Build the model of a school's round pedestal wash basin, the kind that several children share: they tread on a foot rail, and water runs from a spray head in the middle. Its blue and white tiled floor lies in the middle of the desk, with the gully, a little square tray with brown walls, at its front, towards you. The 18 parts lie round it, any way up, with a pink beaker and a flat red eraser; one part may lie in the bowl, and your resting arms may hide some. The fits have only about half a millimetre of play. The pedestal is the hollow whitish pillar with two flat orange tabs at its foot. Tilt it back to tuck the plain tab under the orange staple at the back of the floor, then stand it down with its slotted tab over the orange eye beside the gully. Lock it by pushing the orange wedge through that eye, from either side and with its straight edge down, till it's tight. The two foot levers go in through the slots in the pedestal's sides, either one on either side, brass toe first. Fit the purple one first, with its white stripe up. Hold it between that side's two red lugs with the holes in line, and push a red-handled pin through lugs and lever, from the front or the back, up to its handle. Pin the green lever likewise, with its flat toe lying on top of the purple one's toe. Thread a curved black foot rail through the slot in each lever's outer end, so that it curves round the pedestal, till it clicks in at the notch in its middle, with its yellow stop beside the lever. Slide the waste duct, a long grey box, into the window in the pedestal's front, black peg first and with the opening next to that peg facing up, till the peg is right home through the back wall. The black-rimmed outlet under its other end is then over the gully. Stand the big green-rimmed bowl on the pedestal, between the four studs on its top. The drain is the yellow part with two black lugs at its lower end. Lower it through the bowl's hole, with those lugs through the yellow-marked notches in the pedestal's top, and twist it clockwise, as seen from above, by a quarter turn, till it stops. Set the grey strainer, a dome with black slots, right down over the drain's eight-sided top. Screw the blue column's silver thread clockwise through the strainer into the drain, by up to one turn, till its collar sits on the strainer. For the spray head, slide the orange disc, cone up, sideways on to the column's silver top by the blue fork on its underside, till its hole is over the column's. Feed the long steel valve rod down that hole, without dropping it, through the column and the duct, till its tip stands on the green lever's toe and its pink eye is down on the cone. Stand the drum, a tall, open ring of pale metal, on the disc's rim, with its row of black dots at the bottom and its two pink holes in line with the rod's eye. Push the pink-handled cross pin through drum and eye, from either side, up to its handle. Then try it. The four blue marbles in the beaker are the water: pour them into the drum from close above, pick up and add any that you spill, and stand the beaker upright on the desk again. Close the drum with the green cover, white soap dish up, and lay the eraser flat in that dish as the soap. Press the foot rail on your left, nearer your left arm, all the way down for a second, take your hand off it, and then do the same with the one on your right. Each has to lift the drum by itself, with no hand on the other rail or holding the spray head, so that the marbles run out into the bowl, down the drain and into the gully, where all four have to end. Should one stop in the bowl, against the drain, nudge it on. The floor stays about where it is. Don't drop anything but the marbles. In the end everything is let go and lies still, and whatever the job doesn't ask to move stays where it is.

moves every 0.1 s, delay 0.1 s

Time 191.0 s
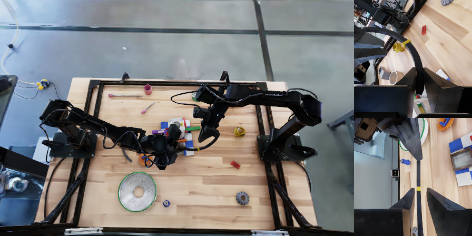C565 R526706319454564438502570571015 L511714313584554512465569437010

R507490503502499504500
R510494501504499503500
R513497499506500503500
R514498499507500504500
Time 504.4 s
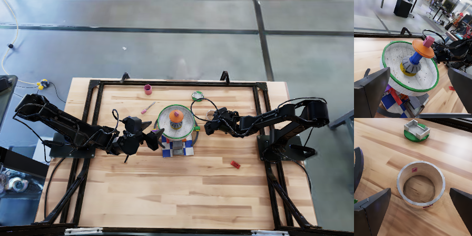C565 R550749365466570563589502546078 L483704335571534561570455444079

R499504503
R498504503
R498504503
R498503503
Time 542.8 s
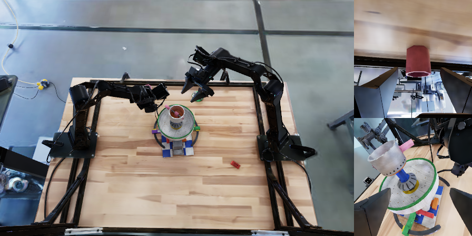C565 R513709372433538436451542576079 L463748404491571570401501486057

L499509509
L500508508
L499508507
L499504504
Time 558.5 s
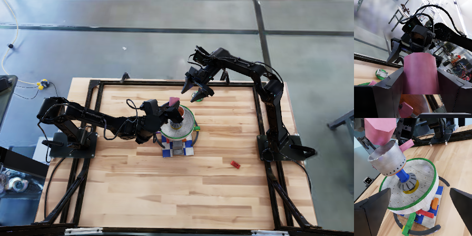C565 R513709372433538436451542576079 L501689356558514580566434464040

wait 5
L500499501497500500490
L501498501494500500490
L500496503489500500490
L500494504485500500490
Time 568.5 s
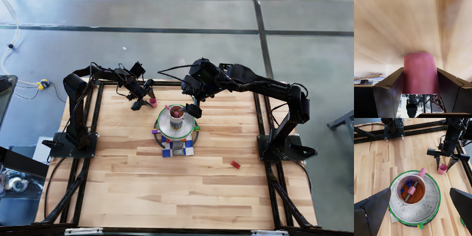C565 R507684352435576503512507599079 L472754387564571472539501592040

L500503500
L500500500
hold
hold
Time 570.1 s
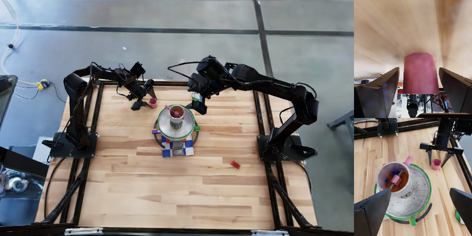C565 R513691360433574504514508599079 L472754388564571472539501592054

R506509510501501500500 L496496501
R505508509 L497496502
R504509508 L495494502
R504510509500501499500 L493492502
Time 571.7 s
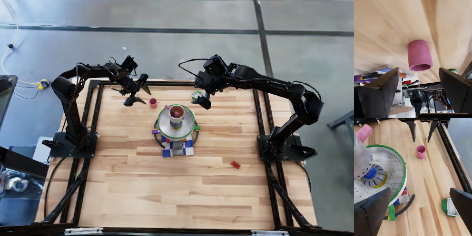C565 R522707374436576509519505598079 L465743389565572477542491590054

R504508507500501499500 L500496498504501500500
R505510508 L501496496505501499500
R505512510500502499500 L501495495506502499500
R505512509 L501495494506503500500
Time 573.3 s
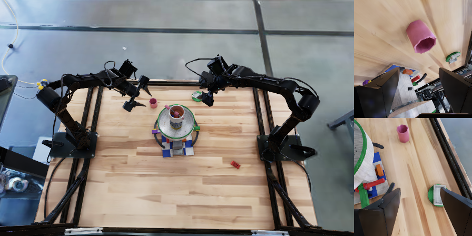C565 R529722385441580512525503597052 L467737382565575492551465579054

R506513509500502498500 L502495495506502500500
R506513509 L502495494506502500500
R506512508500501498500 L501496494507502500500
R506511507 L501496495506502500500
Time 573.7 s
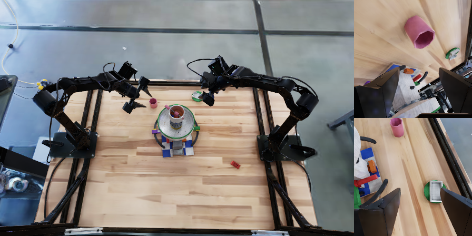C565 R532726389443581513527503596052 L468735380565576496553458574054

R505511507500501498500 L502496495507503500500
R506512508 L502495493508503500500
R506512508500502498500 L502494492509503500500
R506512508 L502494493509503500500
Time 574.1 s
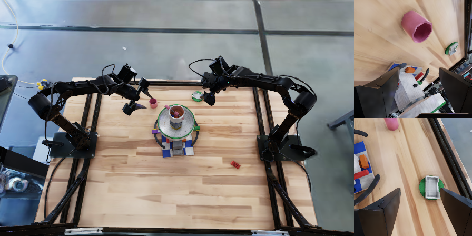C565 R534731392445582514528502596052 L468733377565576502556450567054

R505509505 L502495495507503500500
R505510505500501498500 L502495494508503500500
R505511506 L503493491510504500500
R506512507500501498500 L503492489512504500500
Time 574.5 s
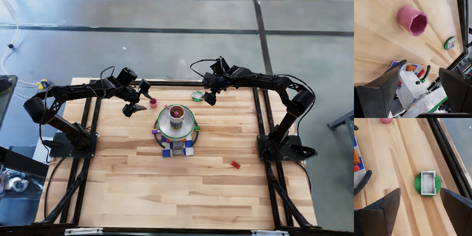C565 R537735394447584515530502595052 L470730374566575507559443557054

R505508506 L501495494508503500500
R504508504500501498500 L502495493509503500500
R505509504 L503492491511504500500
R505509505500501498500 L504491489512504500500
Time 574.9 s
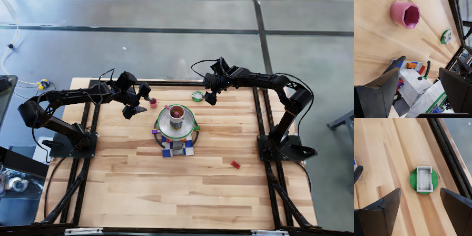C565 R538738395449585515531501595052 L471728371567573514561435546054

R504508505 L503491490513504500500
R504507505 L503491489513505500500
R504507504499501499500 L503490491513505500500
R504507504 L503490491513504500500
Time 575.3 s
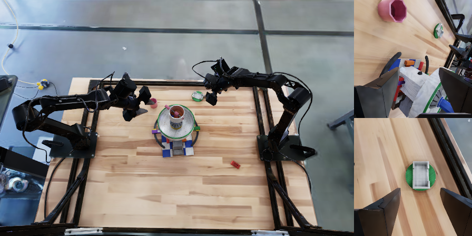C565 R540741397450585515532501595052 L472724367568569522563428529054

R503506502 L503491491513504500500
R502505502500500499500 L503490490512504499500
R502503501 L503490490512505499500
L503489490513505499500
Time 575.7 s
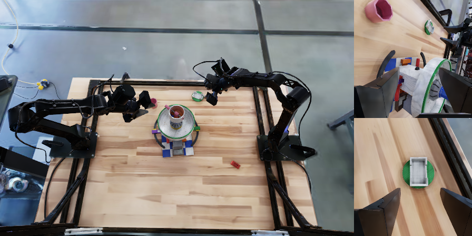C565 R541743398451586515532502595052 L473720363571564529563424513054

L503489490513504499500
L501493494508502500500
L502494495507503500526
L503491492510504499526
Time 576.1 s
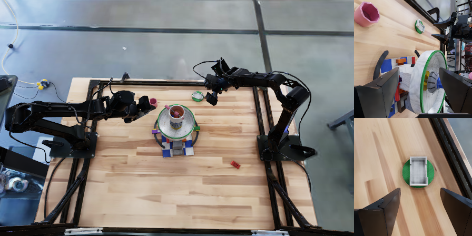C565 R541743398451586515532502595052 L474716360573559534563422499064

L503489489512505499516
L501493494508502499500
L501493495508502499500
L502492492510504500500
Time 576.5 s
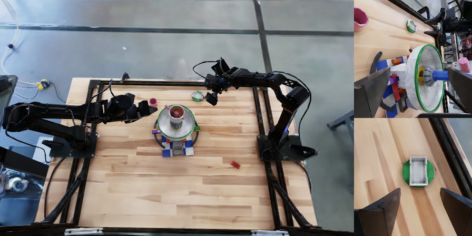C565 R541743398451586515532502595052 L475713356576553537561422486079

L503490490512505500500
L502493494508503500500
L502492494508502499500
L503491492510503499500
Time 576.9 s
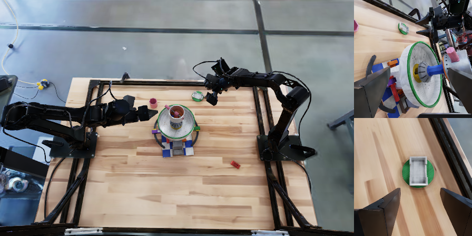C565 R541743398451586515532502595052 L476710353578547540560424473079

L503490490512504499500
L502494493508503499500
L501494494507503500500
L501493494508503500500
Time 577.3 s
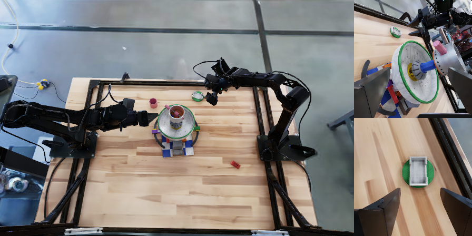C565 R541743398451586515532502595052 L477707350581541542557428460079

L502491493510503499500
L502493494509503499500
L502496495505502500500
L501496496505501500500
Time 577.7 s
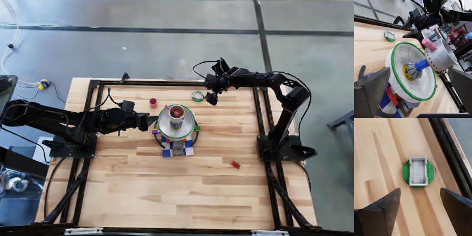C565 R541743398451586515532502595052 L478704347583536542554433449079

L501496495506502500500
L501496495506502500500
L501496496505502500500
L501496496505501500500
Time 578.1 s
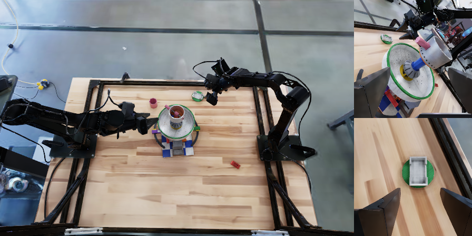C565 R541743398451586515532502595052 L478702345585532543553436444079

L501498497504501500500
L501497498504501500500
L501498497504502501500
L501497496504502500500
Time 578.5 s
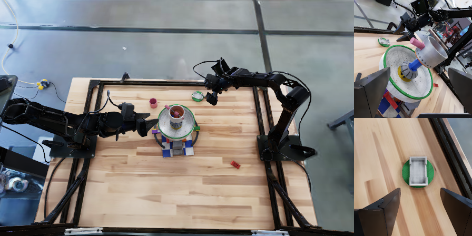C565 R541743398451586515532502595052 L479701343585530543551440439079

L502497497504501499500
L501497497505501500500
L501497498504501500500
L501498497503501500500
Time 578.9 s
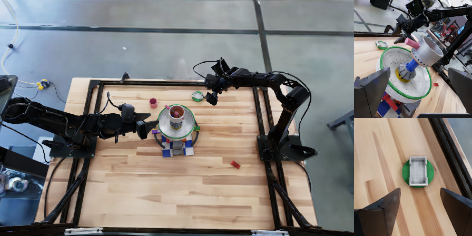C565 R541743398451586515532502595052 L479700342586527543550443434079

L501498497504501500500
L501497496505501500500
L501497497504501500500
L501499498
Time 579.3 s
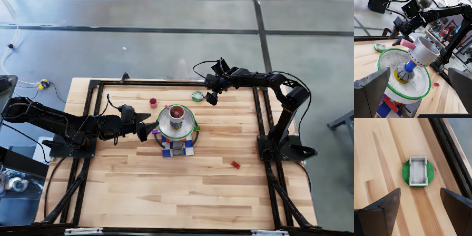C565 R541743398451586515532502595052 L480699340587524543548447431079

hold
hold
hold
R498503501
R497505501
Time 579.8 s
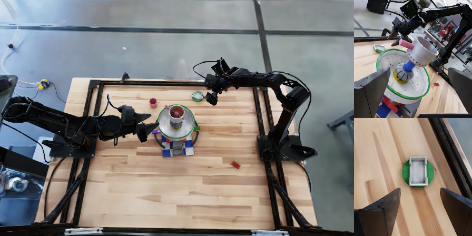C565 R541743398451586515532502595052 L480699340587524543548447431079

R496507502
R495507502
R495508502
R495507501
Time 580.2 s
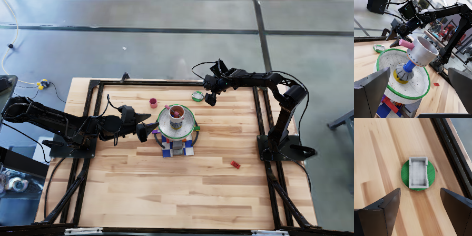C565 R540746399452586515532502595052 L480699340587524543549447431079

R496506502
R497506501
R497504501
R497503501
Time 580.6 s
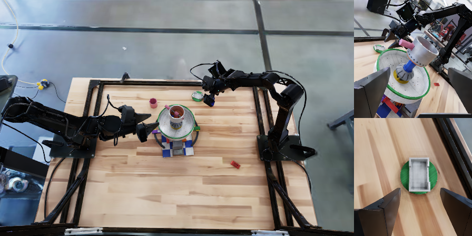C565 R538749399452586515532502595052 L480699340587524543549447430079

R497504501
R497505501
R498503501
R498503501
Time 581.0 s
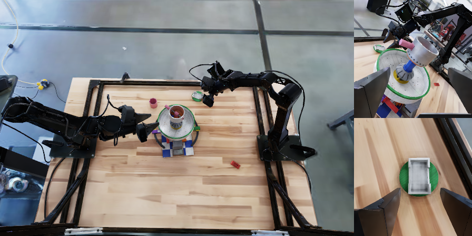C565 R538750399452586515532502595052 L480699340587524543549447430079

R497504501
R497504501
R498502501
R498502501
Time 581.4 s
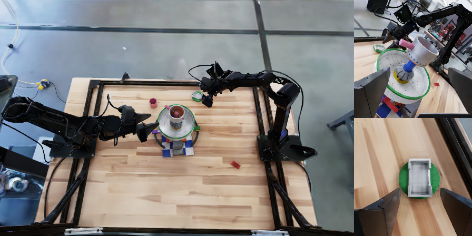C565 R537752399452586515532502595052 L480699340587524543549447430079

R498504501
R498503501
R498503501
R498504501
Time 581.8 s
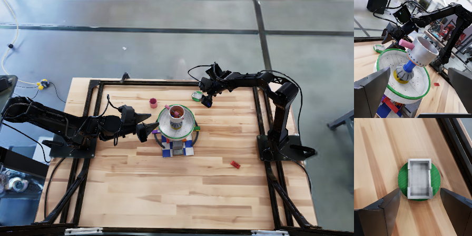C565 R536753400452586515532502595052 L480699340587524543549447430079

R498502501
R498501500500500500460
R500500501500500500460
R500500501500500500460
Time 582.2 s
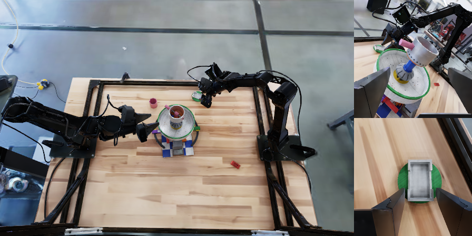C565 R536753400452586515532502595033 L480699340587524543549447430079

R500500500500500500467
R500500500500500500467
R500500500500500500467
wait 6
R500495500
R500489500
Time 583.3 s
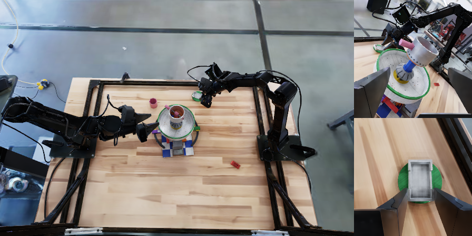C565 R536753400452586515532502595033 L480699340587524543549447430079

R500476496500499500490
R501465493
R503461485500496500490
R503461478500495500490
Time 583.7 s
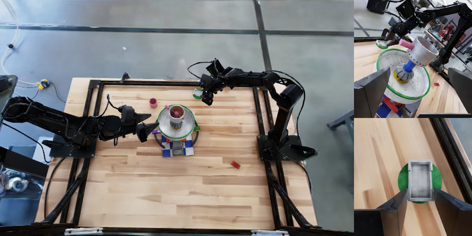C565 R536741397451586514531502595033 L480699340587524543549447430079

R501463474500494500490
R499462473500493500490
R497461475500494500490
R496461475500494500490
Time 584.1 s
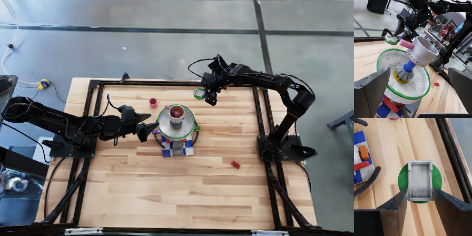C565 R535726387451586510522502598033 L480699340587524543549447430079

R494462475500494500490
R493462475500494500490
R490463475500493500490
R489463475500493500490
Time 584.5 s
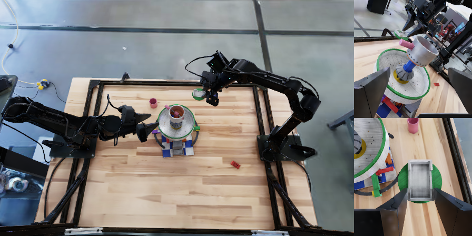C565 R532711378450586505513502599033 L480699340587524543549447430079

R487465474500493500490
R485465473500494500490
R482468472500494500490
R481470472500494501490
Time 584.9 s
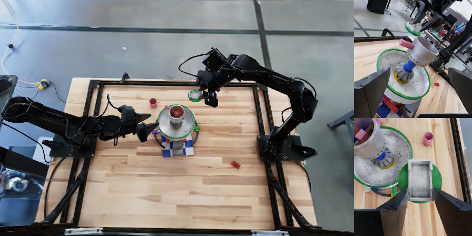C565 R525697367450586501504502600033 L480699340587524543549447430079

R485481479500495500490
R489489486500497500490
R491493490500498500490
R491493490
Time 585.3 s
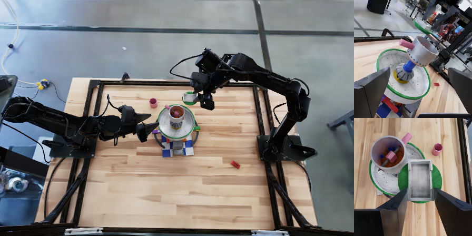C565 R519691361449586498499501600033 L480699340587524543549447430079

R491492490500497500490
R493494491
R492495490500498500490
R491496490500498500490
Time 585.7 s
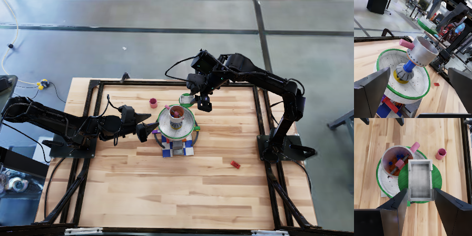C565 R516688358449586497496501600033 L480699340587524543549447430079

R490496489500498500490
R490497490500498500490
R493496492
R494497493500498500490
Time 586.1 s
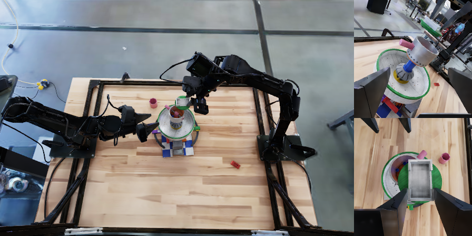C565 R512687354449586495493501600033 L480699340587524543549447430079

R493498493
R493499493
R494499493500499500490
R494499495500499500490
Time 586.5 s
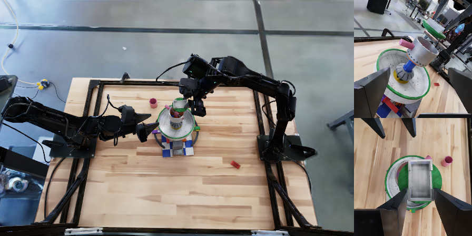C565 R509686351449586495492502600033 L480699340587524543549447430079

R495500494500498500490
R495501495
R496502495
R496502496
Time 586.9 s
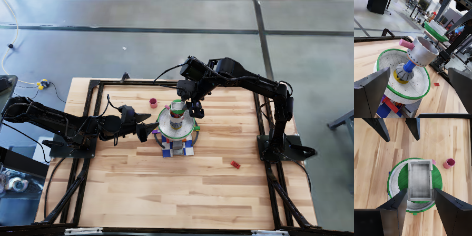C565 R507687349450586494490501600033 L480699340587524543549447430079

R497500496
R498502498
R499504499
R500505500
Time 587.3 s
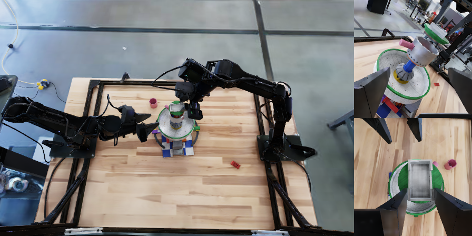C565 R506688348450586494490501600033 L480699340587524543549447430079

R500505500
R500504500
R500504499
R500505500
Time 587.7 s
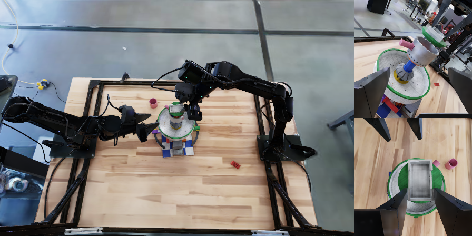C565 R507690349450586494490501600033 L480699340587524543549447430079

R499504499
R500504500
hold
hold
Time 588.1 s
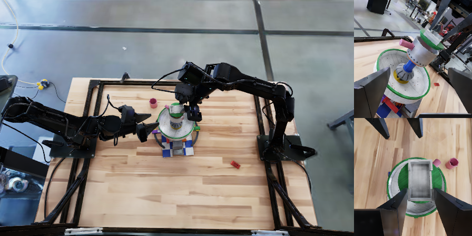C565 R506691349450586494491501600033 L480699340587524543549447430079

hold
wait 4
R500502500500499500490
R500504499
R500503499
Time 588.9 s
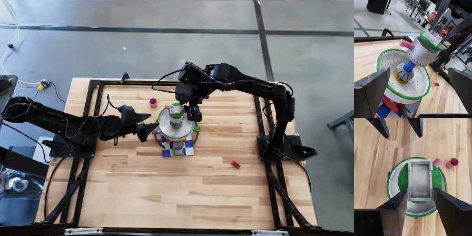C565 R506692348450586494490502599033 L480699340587524543549447430079

R500503500
R500504500
R500505500
R500504499
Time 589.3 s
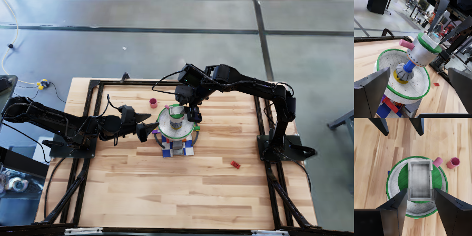C565 R507694348450586494490502599033 L480699340587524543549447430079

R500504500
R500505500
R500503500
hold
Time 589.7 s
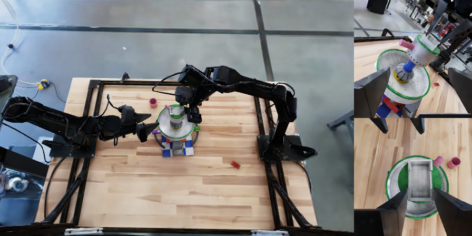C565 R506695348449586494490501599033 L480699340587524543549447430079

hold
hold
R500501500501499499514
R500501500500499500509
R500500500500500500507
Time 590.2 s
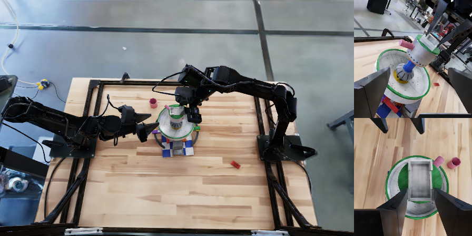C565 R507695348450586493489501599042 L480699340587524543549447430079

hold
R500498500
hold
hold
